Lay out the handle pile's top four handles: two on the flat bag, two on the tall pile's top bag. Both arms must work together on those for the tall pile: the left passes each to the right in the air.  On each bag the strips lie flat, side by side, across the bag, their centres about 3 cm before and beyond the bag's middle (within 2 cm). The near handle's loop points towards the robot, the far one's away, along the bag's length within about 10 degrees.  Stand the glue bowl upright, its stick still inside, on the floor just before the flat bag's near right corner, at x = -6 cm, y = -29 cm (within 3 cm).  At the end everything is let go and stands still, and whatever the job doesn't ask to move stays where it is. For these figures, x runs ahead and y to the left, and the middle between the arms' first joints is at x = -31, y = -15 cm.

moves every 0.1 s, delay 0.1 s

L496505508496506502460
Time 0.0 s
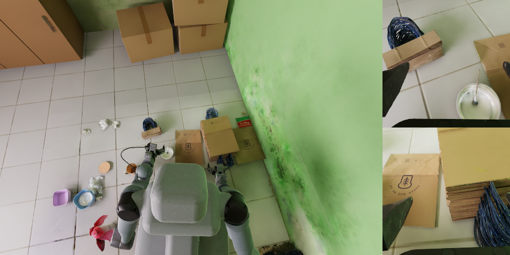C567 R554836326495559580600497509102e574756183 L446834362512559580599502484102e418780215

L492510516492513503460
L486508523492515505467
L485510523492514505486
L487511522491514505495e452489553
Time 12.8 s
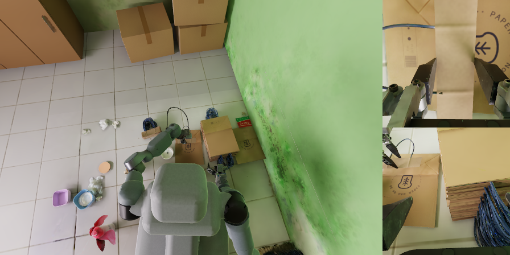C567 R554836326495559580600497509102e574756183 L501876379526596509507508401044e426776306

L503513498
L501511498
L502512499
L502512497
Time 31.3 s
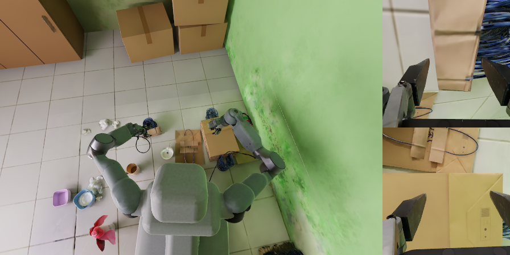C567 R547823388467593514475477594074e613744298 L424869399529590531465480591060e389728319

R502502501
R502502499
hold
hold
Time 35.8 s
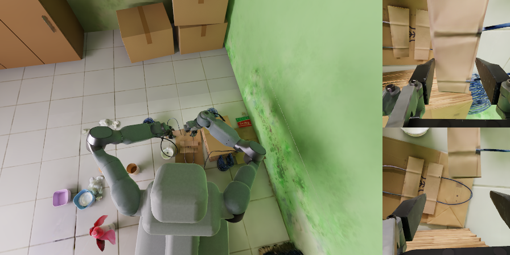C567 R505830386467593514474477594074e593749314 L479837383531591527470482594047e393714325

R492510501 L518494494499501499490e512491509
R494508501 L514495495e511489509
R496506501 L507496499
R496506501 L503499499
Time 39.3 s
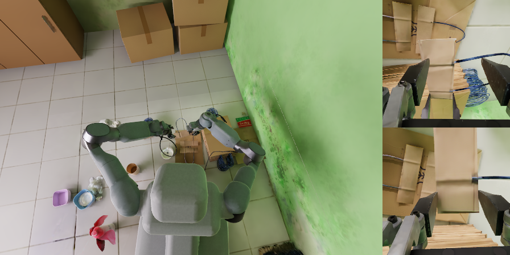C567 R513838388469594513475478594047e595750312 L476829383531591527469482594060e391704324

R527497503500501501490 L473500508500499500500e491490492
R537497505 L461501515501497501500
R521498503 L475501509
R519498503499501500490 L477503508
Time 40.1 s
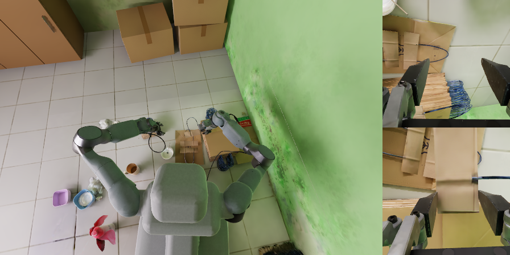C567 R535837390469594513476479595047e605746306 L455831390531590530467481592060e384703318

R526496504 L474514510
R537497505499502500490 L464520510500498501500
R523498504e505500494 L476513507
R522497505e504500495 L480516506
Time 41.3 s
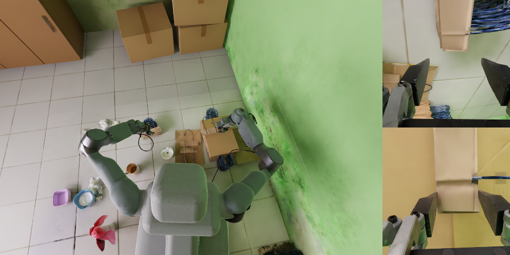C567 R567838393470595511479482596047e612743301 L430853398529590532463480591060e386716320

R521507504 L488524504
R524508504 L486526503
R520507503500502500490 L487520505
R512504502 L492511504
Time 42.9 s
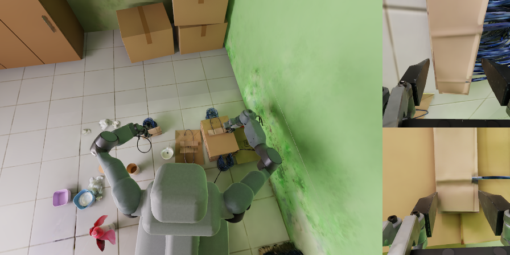C567 R580846395470595512480481596047e610744302 L425870401529590533462479590060e393728322

hold
R501501500500500500527 L500500499500499500479
R501500500500500500527 L500500499500499500479
R501500500500500500521 L500500500500500500485
R500500500500500500506 L498500501500500501492
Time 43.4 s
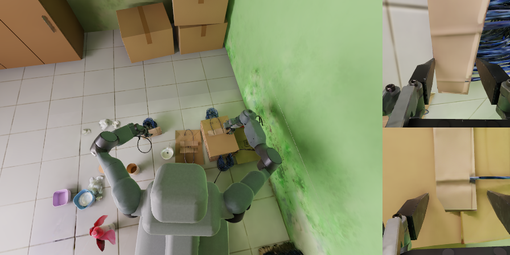C567 R580846395470595512480481596073e610744302 L425870400529590533462480590047e393728322

L498500500500500501493
L499500499500500500493
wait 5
R499486500 L500491501
R498472500 L500482501
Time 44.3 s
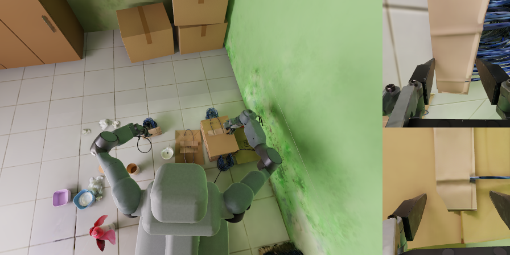C567 R580845395470595511480482596073e611743302 L425869400529590532462480590047e391726322

R481464500 L506471499
R463464500502499501500 L512466496
R455475498502497502500 L523469493500502500490
R459485497501498501500 L529476490
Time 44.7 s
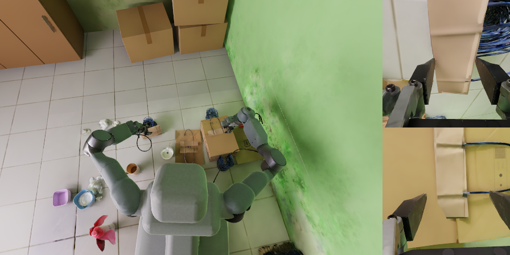C567 R569834394470594512479481596073e614741300 L428856400528590533462479590047e388718321

R462491497501499501500 L533480487499502499490
R473494498 L521487491
R475496498 L521490493499501500490
R471497498 L527490491
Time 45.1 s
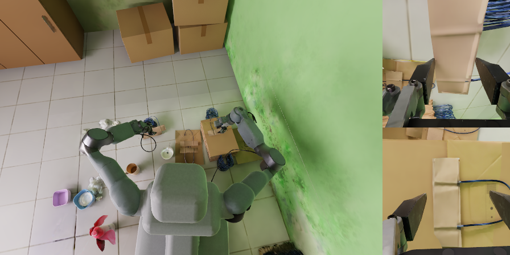C567 R559831392469594512479481596073e612742301 L437851396528591532463480591047e387713321

R461496496501498501500 L537487488499502499490
R474497497 L527491492
R476498497 L524492493499502499490
R471498497500499499500 L528490491
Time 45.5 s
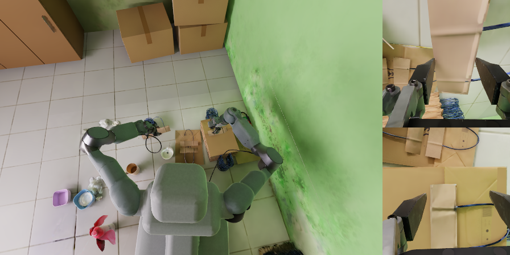C567 R548830391469594513478480595073e610743303 L448848393529591530465481592047e388711322

R461497495 L537487489499502500490
R474497496 L526492492
R476497497501499501500 L525492492e502502502
R471497498e493500508 L527490491500501500490e503502502
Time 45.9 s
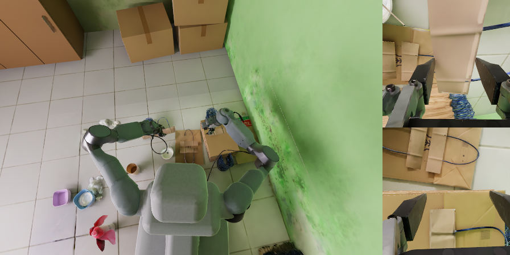C567 R536829389469594513477479595073e607745306 L459844390529591529466481592047e391710324

R462496495501498500500e489501511 L537488487
R475497496 L525493491
R475498498 L524492492499502500490
R470499498 L527491491
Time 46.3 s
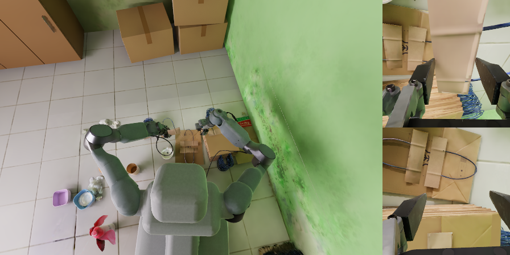C567 R524829388469594513476479595073e603746309 L469841386529592527468482593047e393710326

R461498496501499501500 L536487490499502499490
R477498498 L523492492
R480504499 L516494496
R477509500 L514495495500501500490
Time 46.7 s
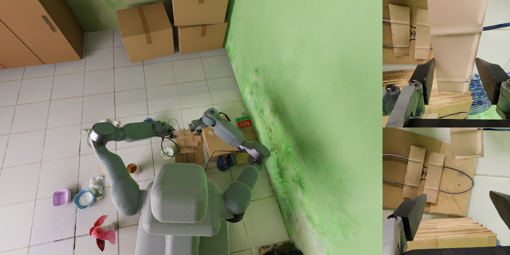C567 R513829387468594514475477594073e597748312 L479837384530592526469483594047e396709328

R473510498500499500500 L518494494
R480508499 L514495496e511492507
R490505500 L509497498e510491506
R494507501 L502499499
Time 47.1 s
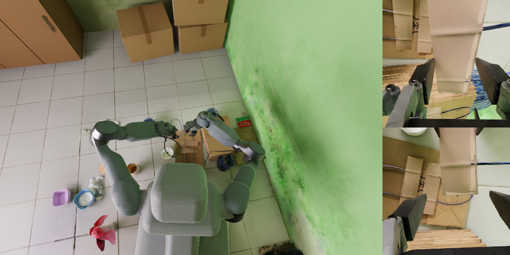C567 R504831386467593513474477594073e592750314 L486835382532591526471483594047e399708330

R495509502 L499501499
R494510500
R495508500
R496507501 Le505494503
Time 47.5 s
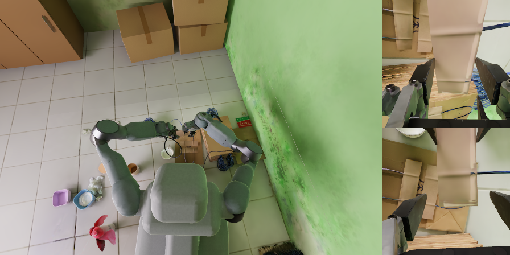C567 R502835386467594514474477594073e590751315 L485835382531591526471483594047e400707330

R496507501 Le506493503
R496507501
R497506501
R498503500
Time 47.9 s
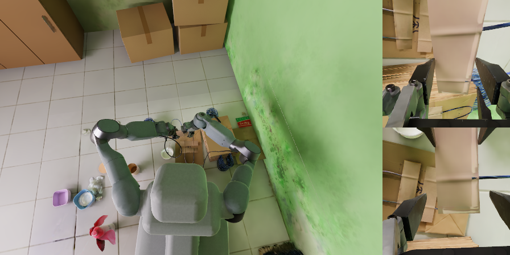C567 R500837387467594514474477594073e588752315 L485835382531591526471483594047e401706331

hold
hold
hold
hold
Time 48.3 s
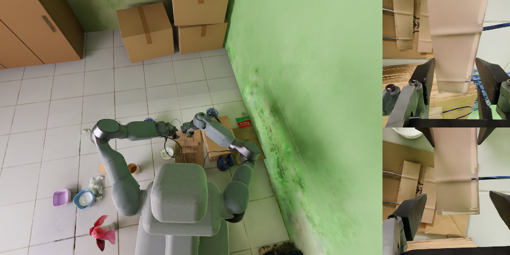C567 R500837387468594514474477594073e588752315 L485835382531591526471483594047e401706331

hold
R500500500500499500465
R500500500500499500465
R500500501500500500475
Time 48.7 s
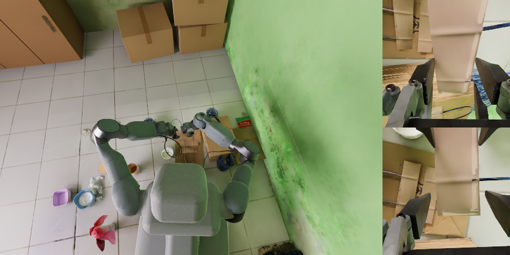C567 R500837387467594514474477594047e588753315 L485835382531591526471483594047e401705331

R500500500500500500492
R500500500500500500492
R500500501500500500492
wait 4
L500500500499500500515
L500500500499500500515
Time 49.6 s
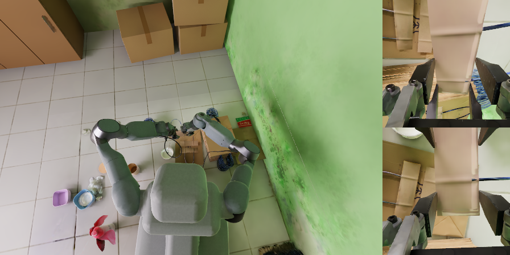C567 R500838387467594514474477594047e588753316 L485835382531592525471484594049e401705331

L500500500500500500511
hold
hold
hold
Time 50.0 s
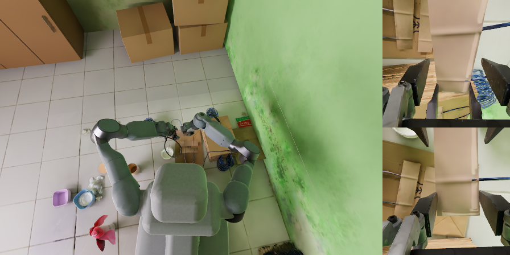C567 R500838387468594514474477594047e589752316 L485835382531592525471484594060e401705331

hold
R510498497501494499490 L498497499
R519497495501488498490 L497493498
R529496494501484497490 L496490497
R533497492501482496490 L493490498
R539500490501482495490 L487491500
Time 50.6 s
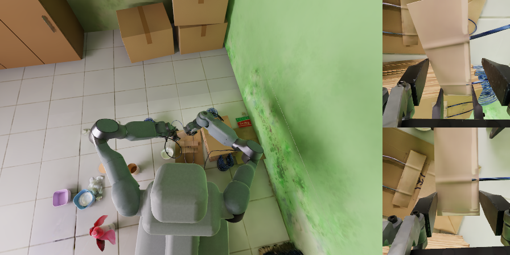C567 R507835385467594509453476585047e593748315 L486832379533591524472485595061e399703330

R538500491501482495490 L485491498501500501500e493486495
R531495494502482497490 L491493486e493486495
R530494493502482497490 L489495483500502500500
R532496492502482497490 L486497479500502500500
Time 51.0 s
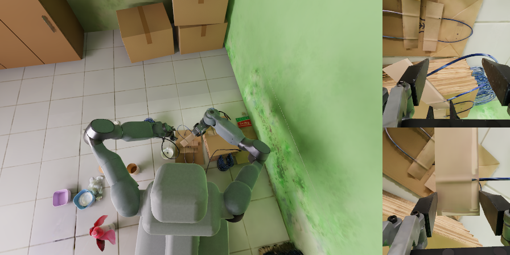C567 R523834382471596502428477566047e601742313 L480829375532591525473484595062e394699326

R530495493503481498490 L485498478500503499500
R532496493503481498490 L486499477499503499500
R531496492503482498490 L485500476499503499500
R530495492503482498490 L486501475499503499500
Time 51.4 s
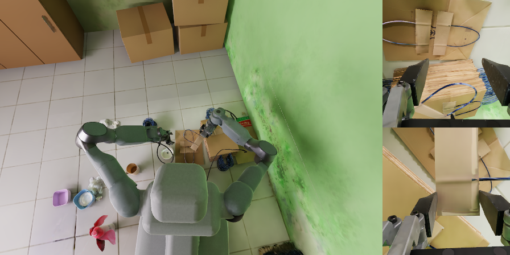C567 R534832379474596498414477545047e606738310 L475828367534591524476484596062e389697322

R529495492503481499490e514483493 L485504474499503499500
R526496494503481499490e513484494 L487508476499503499500
R526497494502482498490 L486511477499503499500
R521497494502482500490 L488514479499503499500
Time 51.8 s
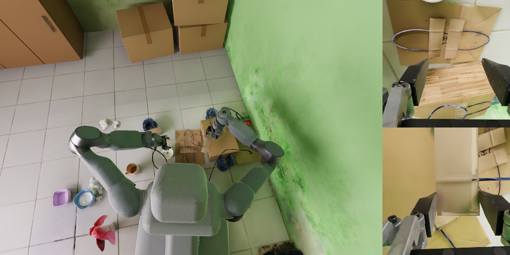C567 R544831376476597495404478518047e610728310 L470830359537590522480484597061e383697317

R519498495502481500490 L488518478499503500500
R528498495502479497490e459376548 L489521481499503500500
R536498494501477496490e450395542 L490523484499502499500
R543497497501476495490e449418533 L491526489500502499500
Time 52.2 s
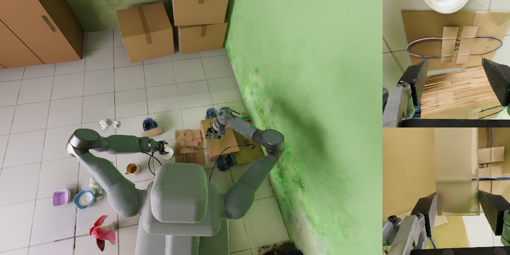C567 R542831373474596491404473493047e603705319 L466838351539590520485485598061e382701315

R542496500501477495490e457447522 L491527491500502500500
R528498500500479497490e469474514 L492528492499502500500
R511501500500481499490 L494527493
R504503502500482499490 L493528494500502500500
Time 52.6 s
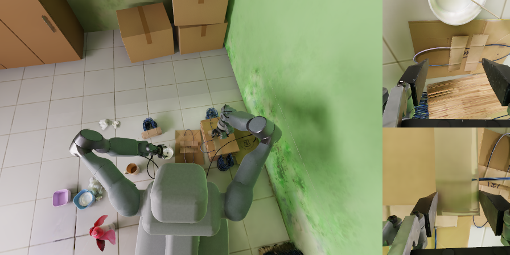C567 R553831372482597485410477462047e589689328 L464848348541590518487486598061e383706317

R500503502499482500490e475498512 L494528493
R499505501498482499490e468497514 L493527494499502500500
R503505502499481498490 L494526494
R502505503499482499490 L493523496500502501500e502517500
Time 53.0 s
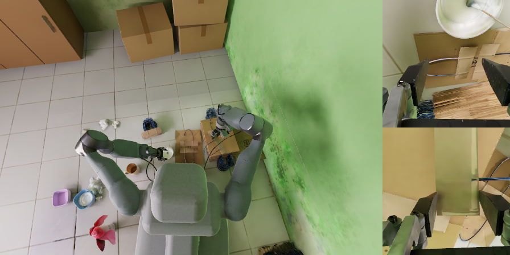C567 R552832372488597479424477439047e579688332 L463859345542589516490487599061e385713319

R501507500499482499490e472502510 L495520495e502516499
R500507501499482498490e470502510 L497516497500501499500
R503507500498481497490 L497515498
R501507502498481498490 L497509500
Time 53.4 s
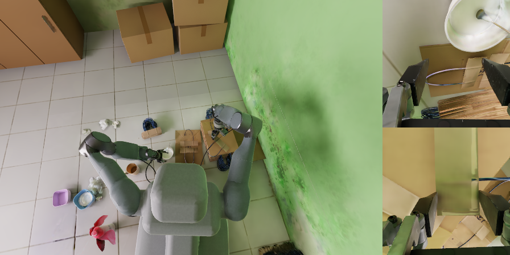C567 R553835371497597474443477421047e569690335 L461866343543589515492487599061e386718319

R500508500498481498490 L499503500
R499508500499482498490
R500509500499482497490e492509503
R500509499499481497490e496511502
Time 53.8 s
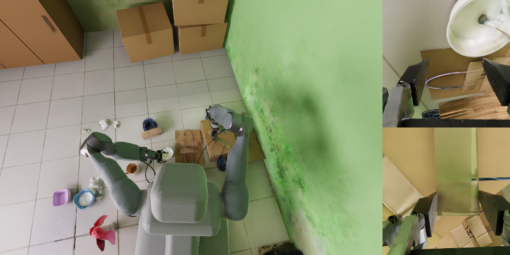C567 R554838371510596474467478408047e562692337 L461867343543589515492487599061e386719319

R493509499499482499490
R493509499498482498490
R495510497498481497490
R500509498499483497490e503510501
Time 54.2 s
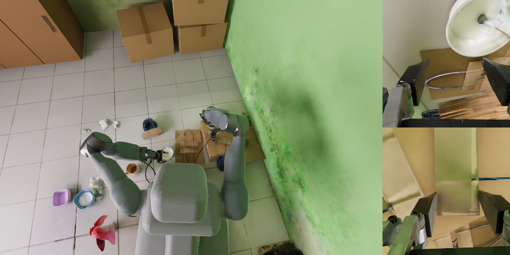C567 R553842371520595476492477403047e559695338 L461867343543589516492487599061e386719319

R501508498500485497490e511510500
R493507496499490500490
R492507496499488499490
R496507498500485498490e502507500
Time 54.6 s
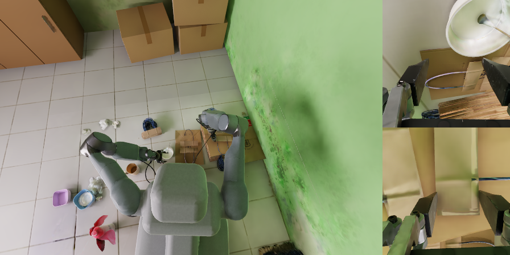C567 R554844371528594482510478403047e559698338 L461867343543589516492487599061e386719319

R498507496499488498490e510508500
R495505494499496501490
R494502498
R497500499
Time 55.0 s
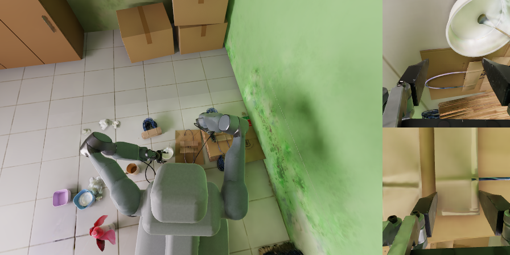C567 R554846369532593484520477405047e560700338 L461867343543589516492487599061e386719319

R497500500
R498500500
R498500500
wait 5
R499500500500500500514 L501507501500500500465
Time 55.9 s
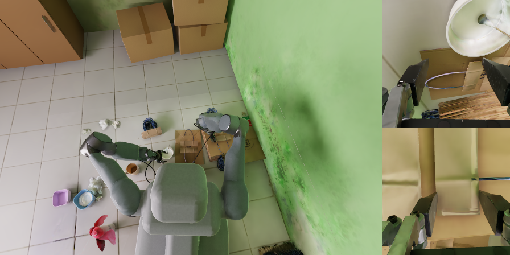C567 R554846369532594484520477405048e561700338 L461867343543589516492486599056e387720320

R499500500500500500513 L502513501500500500465
R500487500500500500510e515495497 L501519501500500501475
R501474500e521485495 L500521502499500501492
R504467499499502504500 L500520502
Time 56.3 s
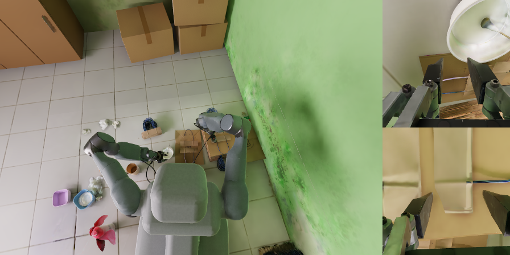C567 R555840370531594484520477405059e566696337 L462874344542589515493487599027e390725321

R508469498499501505500 L499518502
R512473499499501504500 L499515500
R506485498 L499508500
R508490498499501502500e520497493 L499505501
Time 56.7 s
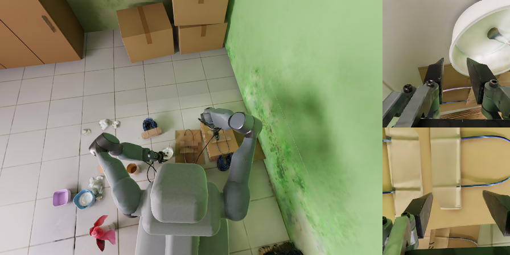C567 R557831370526595484520478405059e573689334 L462879344542590515493487599027e393728322

R510490496499501503500e524498491 L500505501
R508490497499501504500 L500505500
R504491498499500503500 L499504500
R504493500499500502500 L499503500
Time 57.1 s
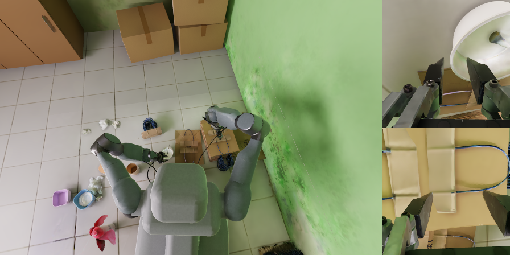C567 R561827369522596482520478405059e580687331 L462881344542589515493487599027e393730322

R505494499499500502500 L500503500
R506494499 L500503500
R506494499500501502500 L500503500
R505495498e510498495 L499503500
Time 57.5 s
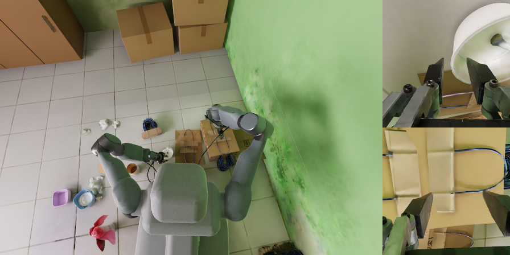C567 R562824370519596482521478405059e582686330 L462882344542590515493487599027e394731322

R504496498
R500498499
hold
hold
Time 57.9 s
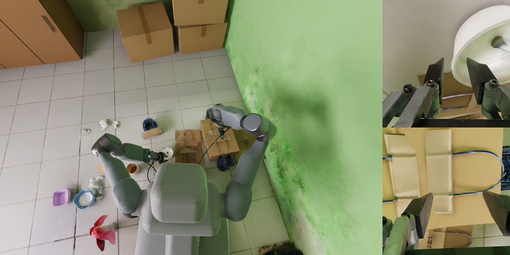C567 R564823369519596482520478405059e584685329 L462882344542590515493487599027e394731322

hold
L500500500500500499495
L500500500500500500495
L499501500500500500490
L500500500500500500490
L500500500500500500490
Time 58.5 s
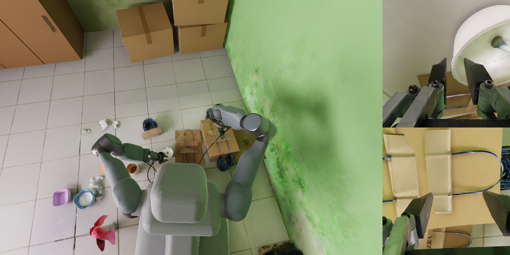C567 R564823369519596481520478405059e584685329 L462882344543589515493487599016e394731322

L500500500500500500492
L500500500500500500494
L500500500500500500495
L500500500500500500495
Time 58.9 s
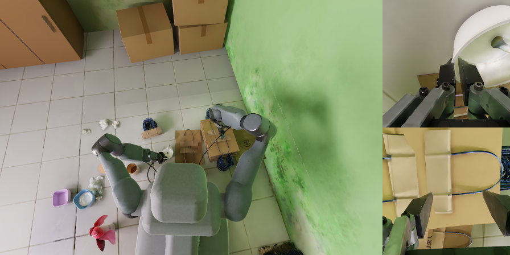C567 R564823369519596481520478405059e584685329 L462882344542589515493487599004e394731322

hold
hold
hold
hold
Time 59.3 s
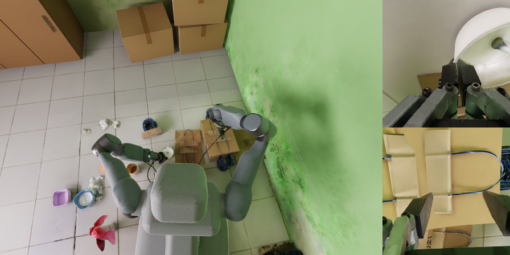C567 R564823369519596481520478405059e584685329 L462882344542589515493487599003e394731322

L500500500500500500505
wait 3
L503493498
L506486496
L513481492
L518479490
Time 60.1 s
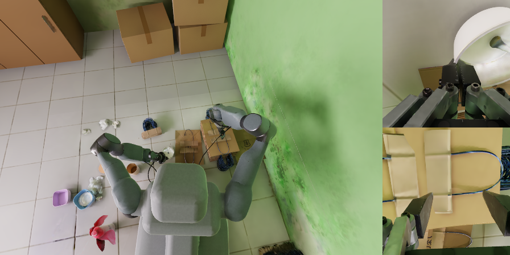C567 R564823369519596481520478405059e584685329 L464878343542589515492487599003e393729322

L525483484
L530487481
L531490481
L532493481
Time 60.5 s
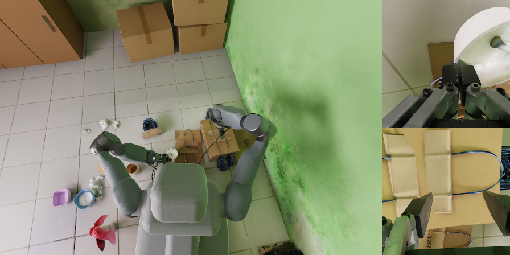C567 R564823369519596481520478405059e584685329 L474873337542589515492487599003e395728324

L531497480
L533498477
L533499478
L533499478
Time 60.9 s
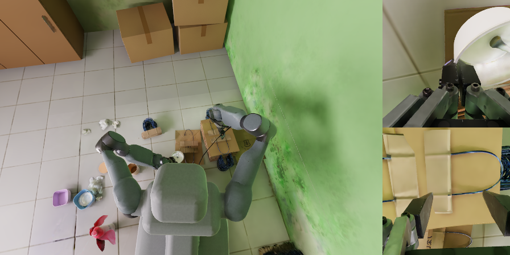C567 R564823369519596481520478405059e584685329 L487872330542589515492487599003e400732326

L533499479
L533499479
L533500479e515520499
L532500479e515521498
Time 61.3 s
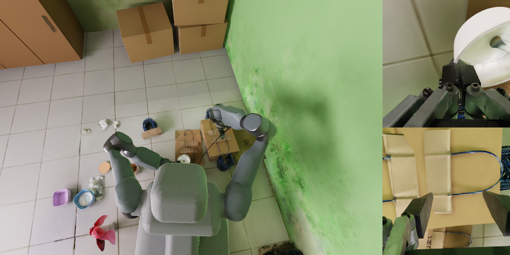C567 R564823369519596481520478405059e584685329 L500872323542589515493486599003e407739327

L533499478
L533499479
L533499479
L532501480
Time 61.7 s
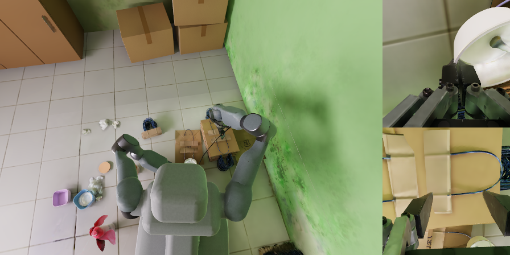C567 R564823369519596481520478405059e584685329 L513872314542589515493487599003e415747327

L531502481
L531502481
L529507482
L526510485
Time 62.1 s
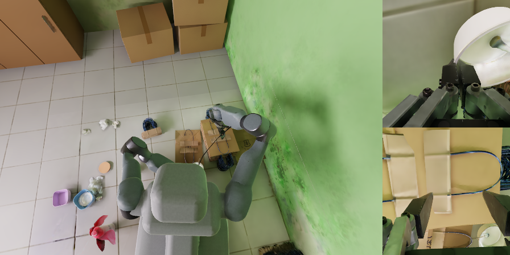C567 R564823369519596481520478405059e584685329 L526873307543589515493487599003e424755326

L519511488
L515509491
L509505495
L505507498
